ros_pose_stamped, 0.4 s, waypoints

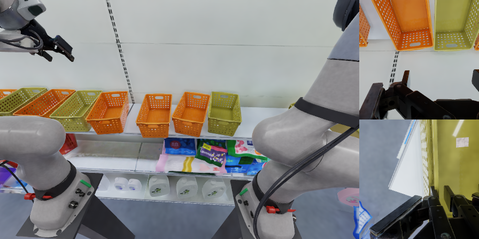R 372 -830 150, 10 11 -99, 88 46 14, 16. L 349 425 395, 49 -1 -87, 0 100 -1, 88. Camera -227 -74 622, 74 4 -68, 5 -100 0
right_pose: {position: {x: 0.3717, y: -0.8302, z: 0.1500}, orientation: {x: 0.516, y: 0.853, z: 0.073, w: 0.012}}
right_gripper: {position: 0.0156}
left_pose: {position: {x: 0.3492, y: 0.4248, z: 0.3953}, orientation: {x: -0.003, y: 0.967, z: -0.006, w: 0.254}}
left_gripper: {position: 0.0879}

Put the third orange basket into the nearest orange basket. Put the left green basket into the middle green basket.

right_pose: {position: {x: 0.3700, y: -0.8348, z: 0.1461}, orientation: {x: 0.506, y: 0.860, z: 0.069, w: 0.020}}
right_gripper: {position: 0.0341}
